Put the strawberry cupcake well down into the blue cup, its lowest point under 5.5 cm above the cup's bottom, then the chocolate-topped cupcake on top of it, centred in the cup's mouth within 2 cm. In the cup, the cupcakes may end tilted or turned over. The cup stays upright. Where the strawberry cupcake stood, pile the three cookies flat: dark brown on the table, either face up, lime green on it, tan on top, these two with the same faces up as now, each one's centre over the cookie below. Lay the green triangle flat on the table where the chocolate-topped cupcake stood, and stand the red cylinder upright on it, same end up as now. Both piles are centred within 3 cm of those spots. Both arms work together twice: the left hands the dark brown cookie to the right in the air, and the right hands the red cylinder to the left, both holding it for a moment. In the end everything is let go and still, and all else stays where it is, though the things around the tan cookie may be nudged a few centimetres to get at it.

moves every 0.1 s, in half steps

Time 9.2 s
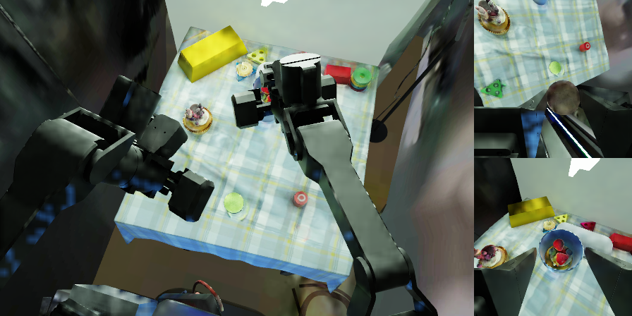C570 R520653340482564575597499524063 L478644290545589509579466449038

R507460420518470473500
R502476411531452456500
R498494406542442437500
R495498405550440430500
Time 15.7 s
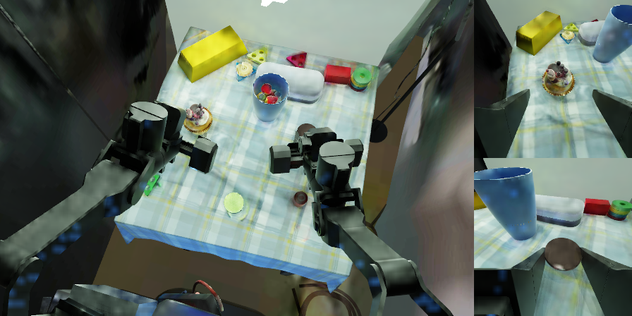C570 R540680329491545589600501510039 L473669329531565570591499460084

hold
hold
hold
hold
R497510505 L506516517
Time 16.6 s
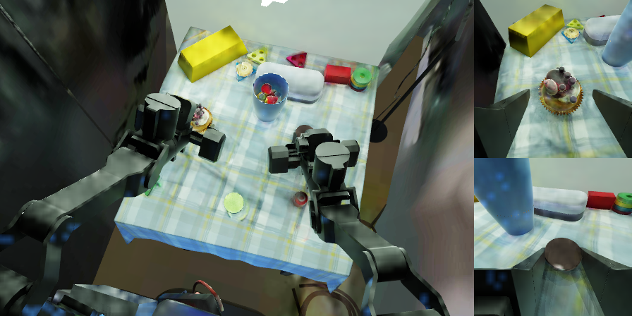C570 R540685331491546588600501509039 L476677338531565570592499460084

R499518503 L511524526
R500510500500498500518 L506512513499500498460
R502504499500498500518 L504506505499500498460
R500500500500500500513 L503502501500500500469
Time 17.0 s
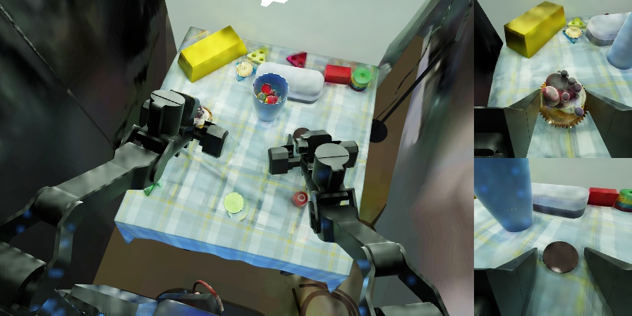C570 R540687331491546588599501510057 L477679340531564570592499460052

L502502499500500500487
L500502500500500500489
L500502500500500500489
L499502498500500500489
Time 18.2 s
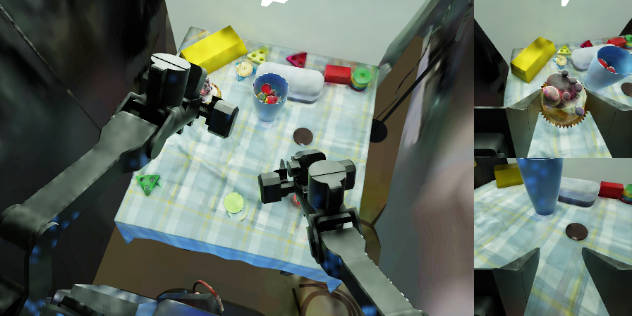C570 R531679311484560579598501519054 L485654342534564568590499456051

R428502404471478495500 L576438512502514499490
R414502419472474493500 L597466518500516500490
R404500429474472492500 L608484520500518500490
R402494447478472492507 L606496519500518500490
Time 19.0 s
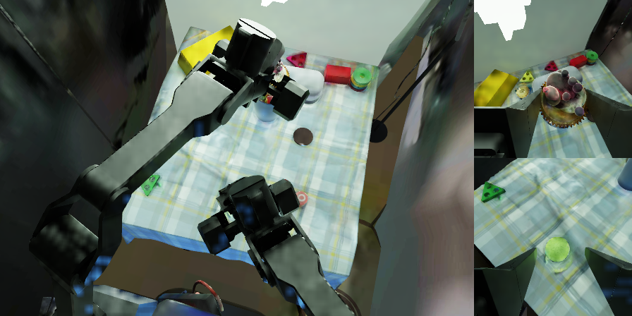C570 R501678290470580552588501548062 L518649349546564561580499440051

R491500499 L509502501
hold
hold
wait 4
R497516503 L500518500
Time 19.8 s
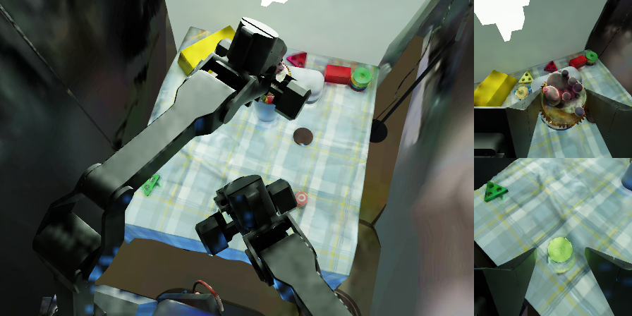C570 R500678290470580552587502549062 L518649349546564561580499440051

R496532508 L502534499
R497542509 L501544497
R496544512 L501544497
R495534510 L500536500
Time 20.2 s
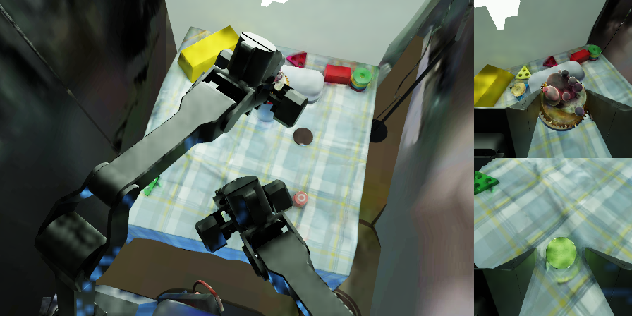C570 R500686292470580552587502548062 L518657349546564561580499440051

R496522506 L499528503
R499510503500502500468 L498512501500500500514
R500506500500500500468 L500504500500500500512
R500504500499500498483 L500500500500500500508
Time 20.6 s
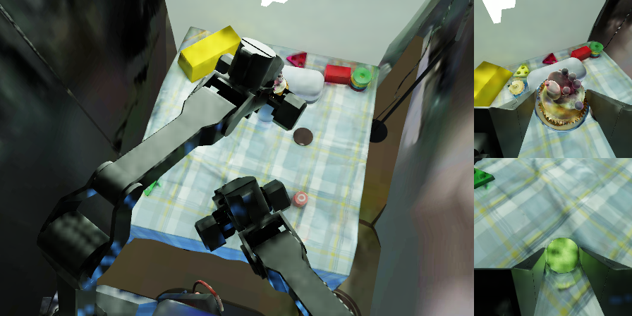C570 R499687293470580552588501548039 L518659349546564561580499440063

R500502500499500498492
R502500499500500500492
R501502497500500500492
hold
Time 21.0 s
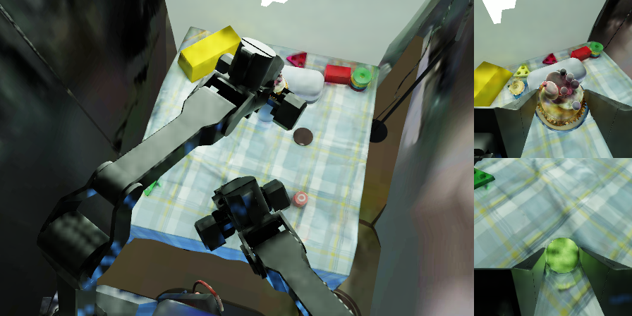C570 R499687293470580552588501548039 L518659349546564561580499440061

hold
hold
L490488489
L481474475
L464458462
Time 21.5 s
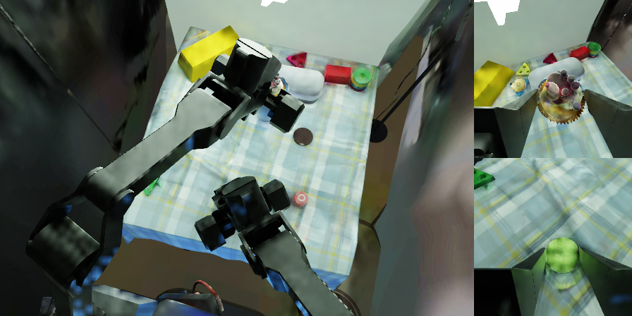C570 R499687293470580552588501548039 L516655345546564561580499440061

L453450455498500501500
L427464459494494506500
L407482468492490509500
L390500476489488510500
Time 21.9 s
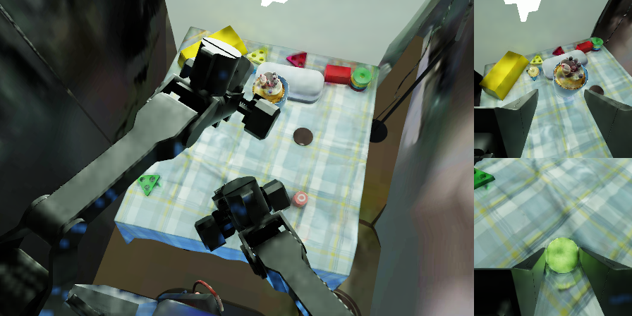C570 R499687293470580552588501548039 L500649338541568561583500444061

L384508482487486511500
R502482499 L385514478486484513500
R504464501 L387522473484486514500
R528450503500506500490 L395534459480490515500
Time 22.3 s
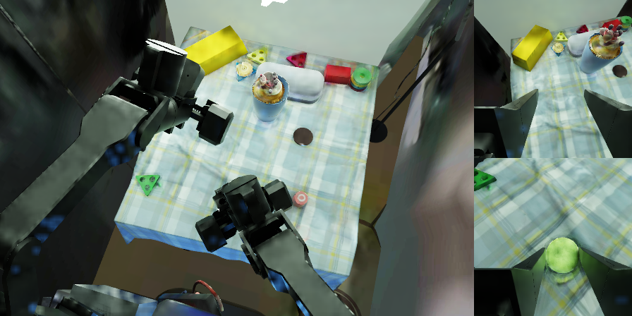C570 R501684292471581551588501547039 L477651334528577557588502453061

R551442508503514501490 L401546451475490515500
R583454514503522501490 L416558438472494516500
R601466523503528501490 L424564431471498514500
R603482543502528499490 L433570426469500515500
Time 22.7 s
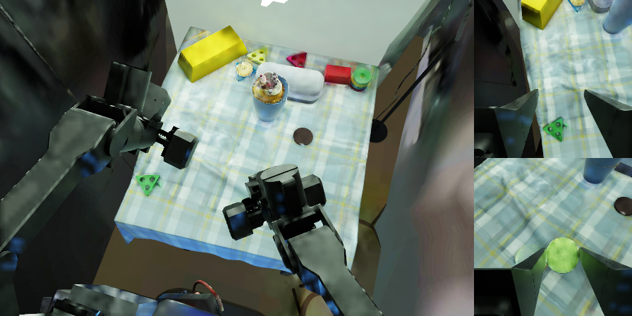C570 R517677296480581555594501533039 L461662321518589542590503456061

R592490560502528499490 L438570424468502513500
R580496581503526501490 L445566426470502510500
R572502590503522501490 L449562431473500507500
R564502588503518501490 L464546449480498504500
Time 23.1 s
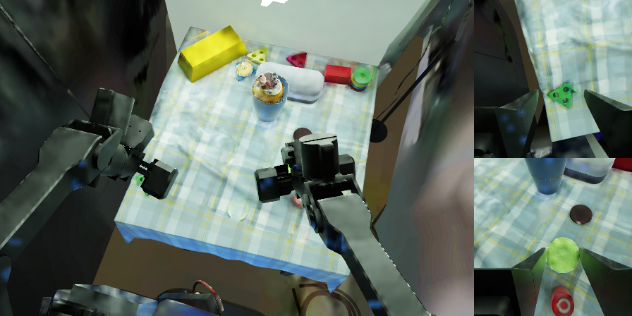C570 R533677311490580559599501516039 L450674308512596524589500455061

R557502580502516499490 L476532466486500503500
R539502559502512499490 L489512487494500502500
R527500542503508501490 L496504495
R513498521
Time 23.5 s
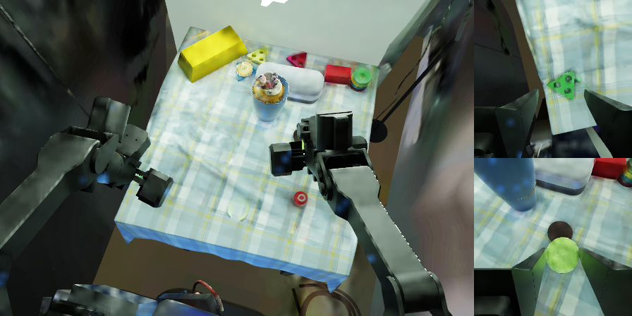C570 R540679321494580559600501509039 L448677305511597520589499455061

R503496509
R501496504
R499494503
hold
R499494503
hold
R499496504
R497496503
R499496503
R499494503
R501494502
R501496502
R499496503
R496502520 L500516500
R496508537500498500490 L501532502
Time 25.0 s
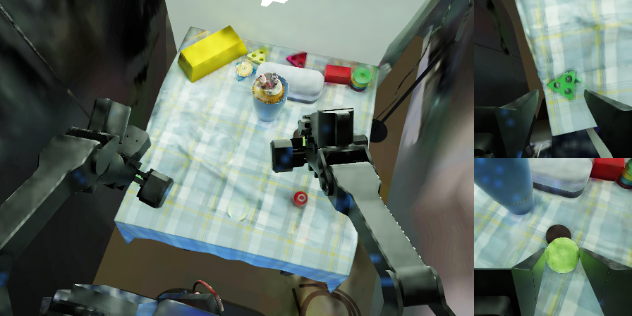C570 R540679323494580560600501509039 L448679304511597520589499455061

R493514549 L503544503
R493520549 L503546503
R496522533 L501536504
R499522515 L501524504
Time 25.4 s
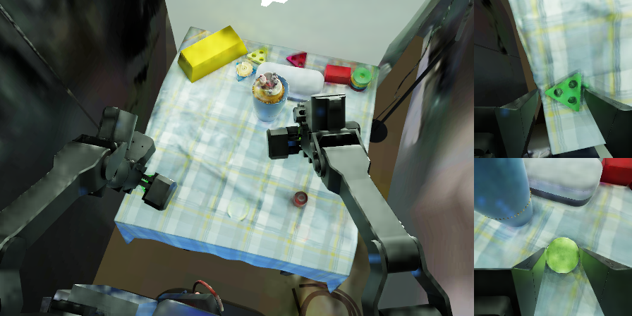C570 R539684331493580559600501510039 L448686305511597520589499455061

R499512504502500499518 L501510502500500500469
R499502503502500499518 L500506500500500500469
R501498502500500500513 L500504500500502500483
L499502498498500501490
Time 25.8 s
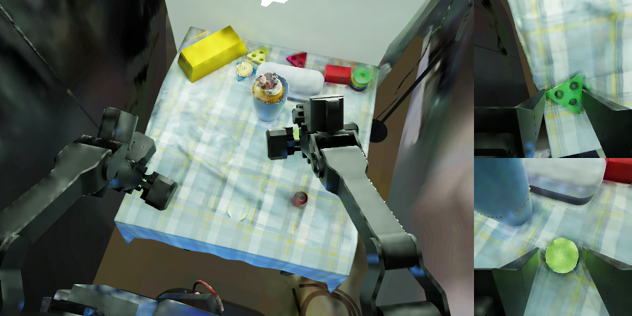C570 R539685331493580559600501510054 L448687305511597520589499455042

L499504498498500501490
L501504497498500501490
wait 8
R499480492 L501486502
R502458487498502501500 L501470504
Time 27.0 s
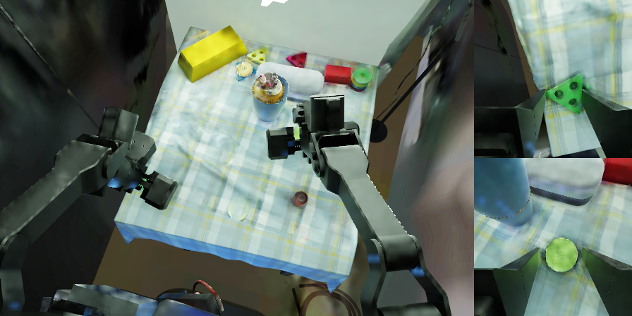C570 R539683330493581559600501510054 L448686305511598519589499455042

R500454462480518517500 L517460524
R498458444466534530500 L533458542
R495476422450552540500 L553474564
R494486413443562543500 L563492580502498499490
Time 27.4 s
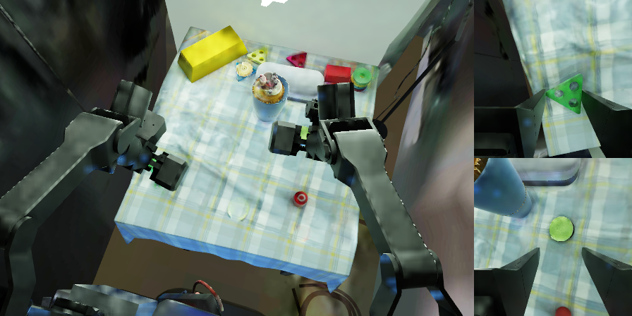C570 R538675318489591539596519481054 L456679315511598519589499455042

R495492409437572538495 L569500586502496499490
R493494410433574533495 L569500586502494499490
R492492414437572526494 L565500579500494500490
R494494420439572519500 L558500573500494500490
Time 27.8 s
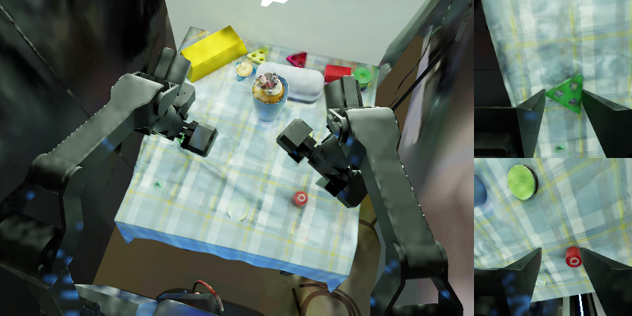C570 R537673300482598503568515428047 L469680331510597520591500458042

R495494441453554512500 L544500555
R497496459468538505500 L529500537500496500490
R499498484486516503500 L514502516
R501498496496504501500 L504500505
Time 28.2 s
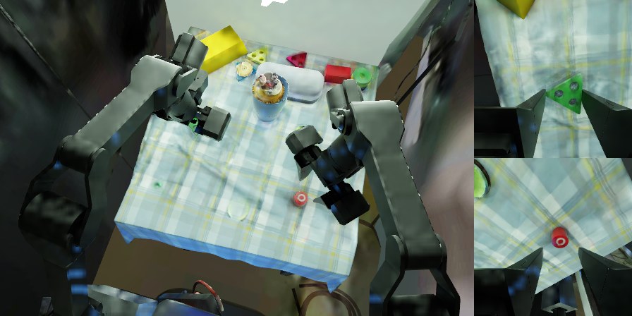C570 R536672293478597489549501413045 L474680338509597520592500461042

hold
hold
hold
hold
R496514499 L502512506
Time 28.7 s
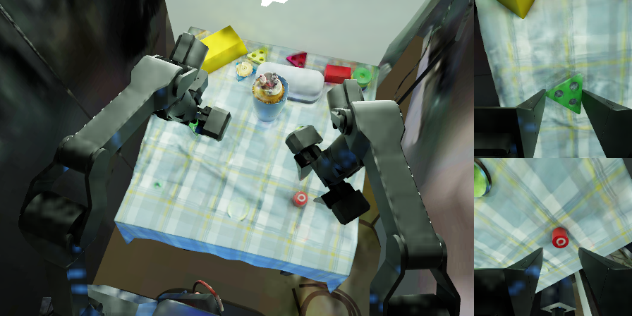C570 R536672293478597489550502413045 L474680338509597520592500461042

R492530494 L504522511
R492538494 L506526513
R490540495 L505524509
R491532497 L502520506
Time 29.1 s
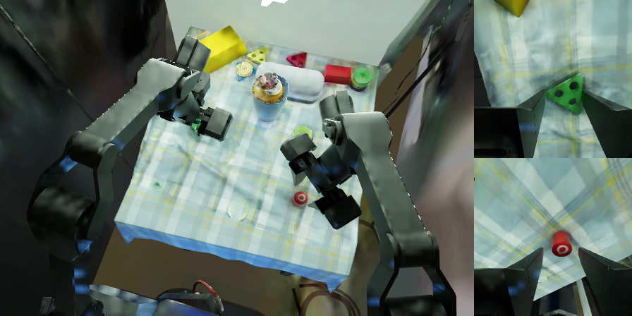C570 R534680292478597489550502413045 L475685340509597520592500461042

R492522496 L501518504
R497512497500502500470 L501512502500500500518
R499506498500502500470 L502502499500500500518
R500502500500500500482 L502500499500500500513
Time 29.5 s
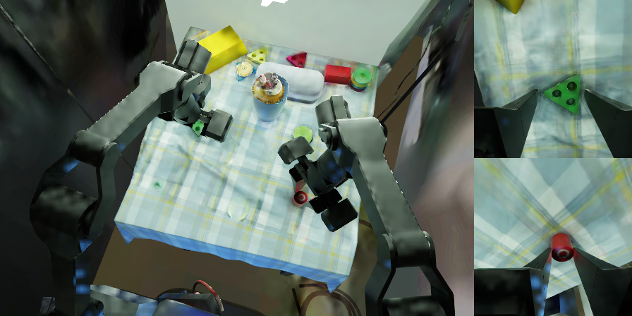C570 R534682292478597489549502413024 L475687340509597520592500461060

R500500500500500500492
R500498500500500500492
R500500500498500501492
R504482499500500500490 L500484500
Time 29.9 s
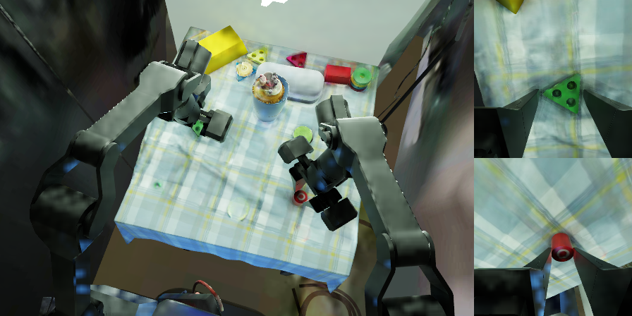C570 R533681292477597489549502413024 L475686340509598520592500461059

R506464498502502499490 L502464499501502497500
R527448491509514501490 L515454518508514491500
R548442486513524502490 L527452537514526487500
R578448480523540505490 L548466566525542479500
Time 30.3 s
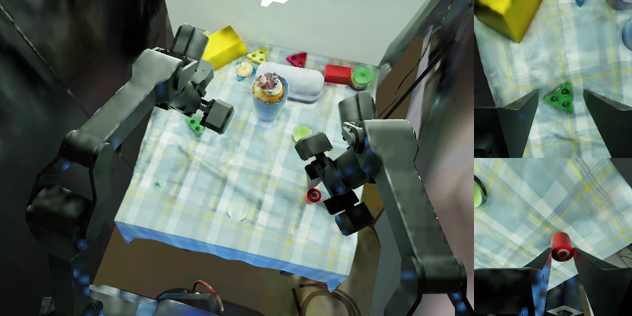C570 R540671290476597499539509408024 L479678345518595525586497450059

R592454478529548505490 L560484583534554476500
R601460474533552504490 L565492594542560475495
R601460474533552504490 L564488595547560478495
R593462475530548502490 L559488588547556484500
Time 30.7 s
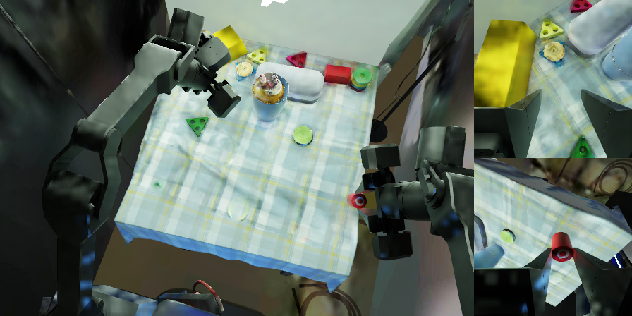C570 R559663286478593529505530405024 L491677363546580538560504420053

R588464479528544501490 L554490579546552487500
R563472485519530500490 L540494556535536492500
R542482488513520502490 L529496537525526494500
R517492494506510500490 L513496519512512498500
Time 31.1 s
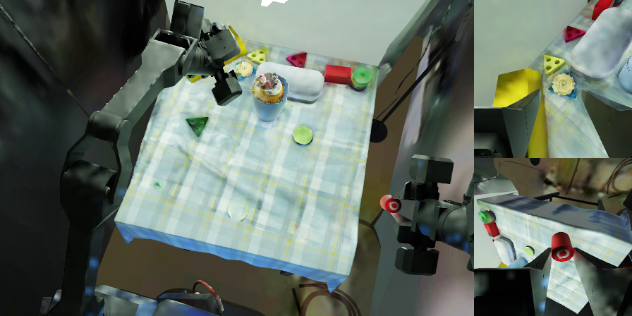C570 R571658283485589544486542410024 L499676374560569541540519410054

R506498498 L506498504
hold
hold
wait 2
L510512505
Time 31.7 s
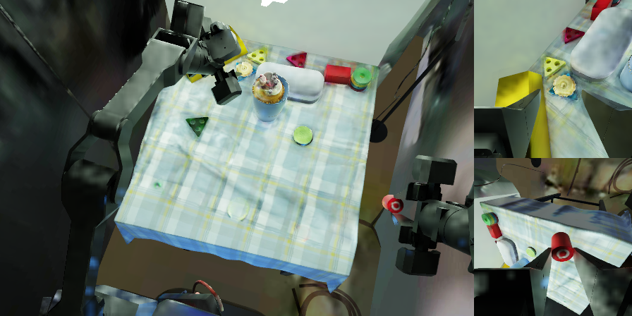C570 R571658283486588544485542411024 L499676374560568541539520410054

L520526508500502500500
L525536513500504500500
L526538514500506500500
L521528512
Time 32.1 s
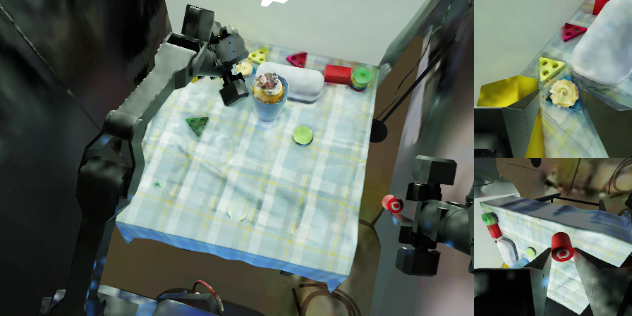C570 R571658283486588544485542411024 L504683376561568540537520409054

L515518506
L509510501500502500472
L503504503500500500472
L501502502500500500487
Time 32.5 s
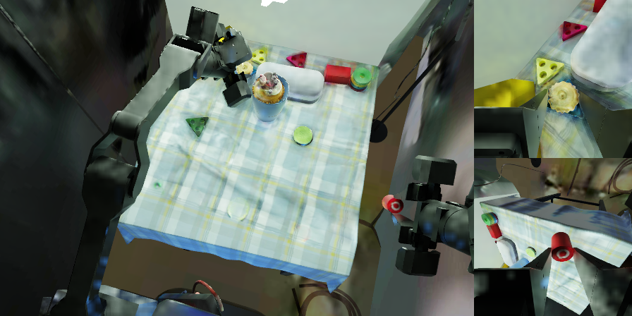C570 R571658283486588544485542411024 L505684377562568539536520409036

L500502500500500500492
L500502500500500500491
L500502500498500501491
hold
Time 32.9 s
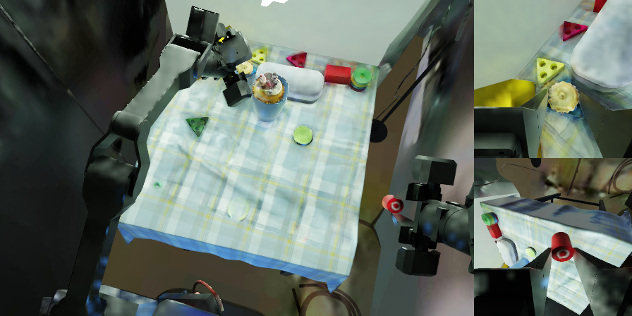C570 R571658283486588544485542411024 L505684377562568539536520409036

hold
hold
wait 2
L487484492500498500490
L473468484500496500490
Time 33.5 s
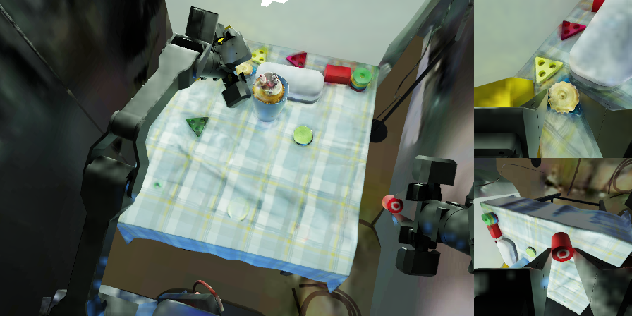C570 R571658283486588544485542411024 L504683376561569539536519409036

L469460451496486499490
L470456424492476501490
L483470394488468502490
L491480380485466501490
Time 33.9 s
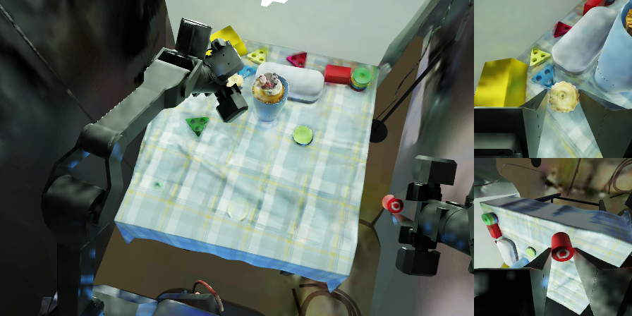C570 R571658283486588544485542411024 L499675359553572545551515415036

L503488379487464498490
L513490382487462498490
L538492394491462497490
L560494408494462494490
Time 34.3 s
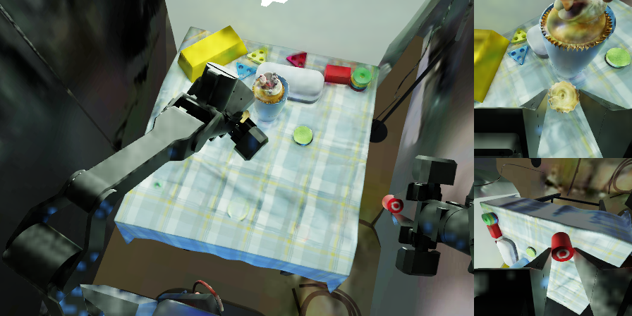C570 R571658283486588544485542411024 L504673337541575551571508430036

L584502429497462491490
L602506445499460490490
L605506460502462487490
L607506466505464484490
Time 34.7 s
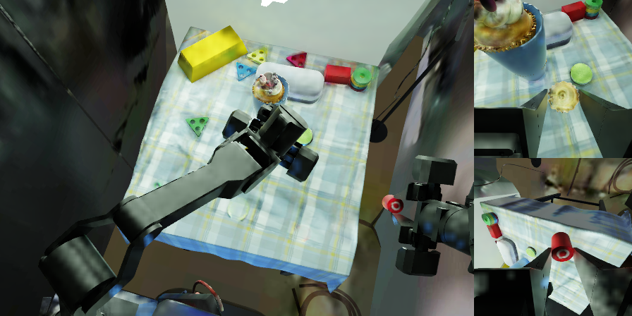C570 R571658283486588544485542411024 L524674325532573561587503451036

L577506478504472486490
L554502486505480490490
L522500497503490497490
L508500499
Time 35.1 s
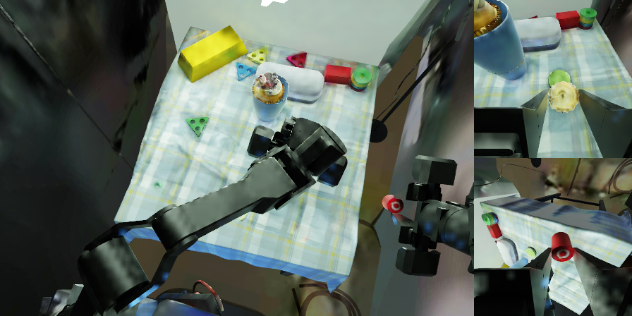C570 R571658283486588544485542411024 L533675323528569567593499462036

L500498500
hold
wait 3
L506508517
L514514535
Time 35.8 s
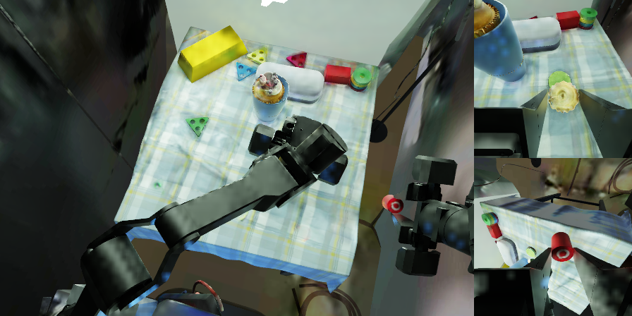C570 R571658283486588544485542411024 L534676325527569567593500462036

L518522547499502498490
L520528548
L515526531
L506524513
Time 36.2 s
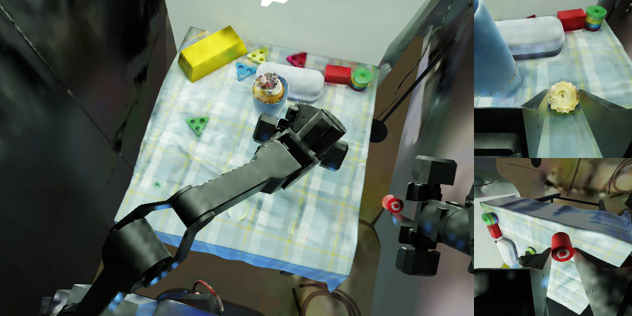C570 R571658283486588544485542411024 L537682332528569566592499462036

L503512503498500501518
L501504502498500501518
L500500500500500500512
hold
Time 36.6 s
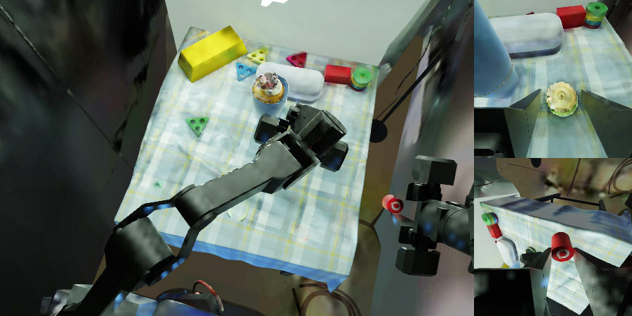C570 R571658283486588544485542411024 L537683332528570566592499462053

hold
hold
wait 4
L497480492500502500500
L493458485500504500500
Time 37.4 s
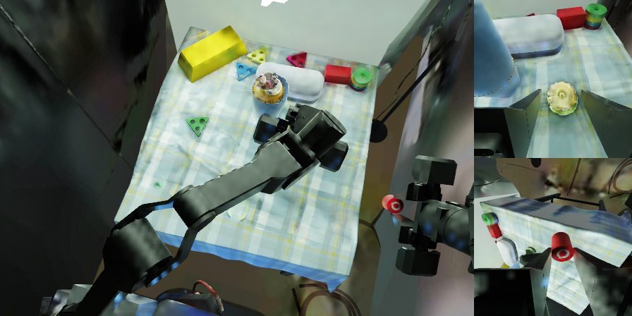C570 R571658283486588544485542411024 L536680332528570566592499461053

R481498506500494500490 L478442465505524496500
R463496515500488500490 L464438444511542494500
R431492527500476500490 L451446430523558492500
R412488534500470500490 L443448426533564491500
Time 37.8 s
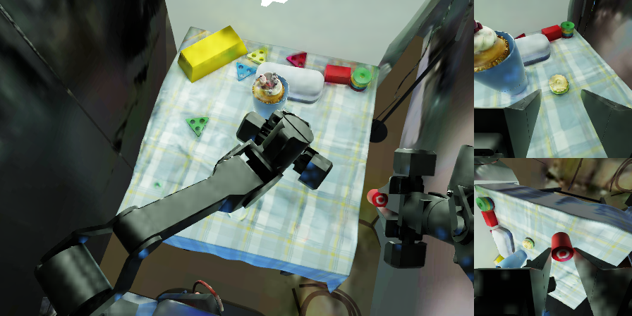C570 R561657287481589542495542410024 L528668321551561561577500436053

R397486539500466500490 L440452423542566494500
R393486540500466500490 L442450422549564494500
R392488543502466499490 L445452426555558494495
R391486541502468499490 L447456429557552493495
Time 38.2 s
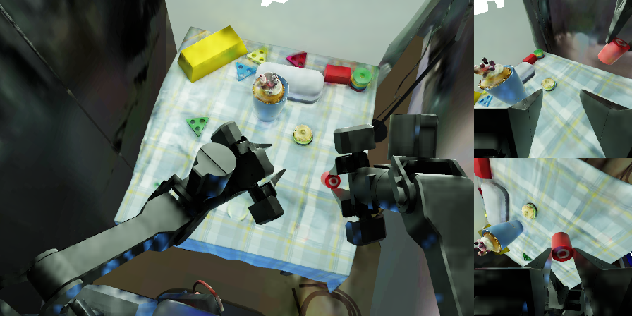C570 R540655294471588537516543411024 L517658307578538550544523413048

R399486538500472500490 L461468448547536495500
R408488535500474500490 L475478462533524497500
R433490527500482500490 L488490483515510499500
R454494520500488500490 L496496493504504501500
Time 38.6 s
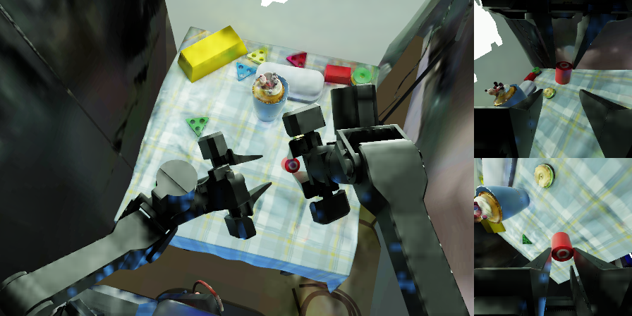C570 R524653300466589532530542415024 L512654300586527544531540414048

R480496509
R493500504
hold
hold
